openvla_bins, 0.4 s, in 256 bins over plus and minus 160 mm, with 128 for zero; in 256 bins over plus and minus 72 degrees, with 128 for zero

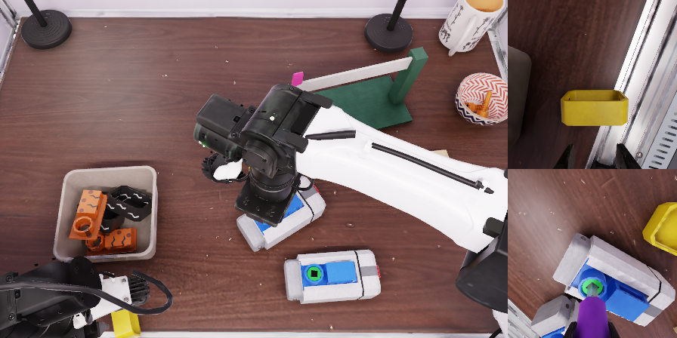R 23 58 634, -1 43 91, 44 -81 38, 22. L -226 214 589, 25 34 91, 31 86 -41, 32. Camera 723, 0 -43 -90

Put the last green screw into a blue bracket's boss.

128 128 129 128 128 128 0 128 128 128 128 128 128 86
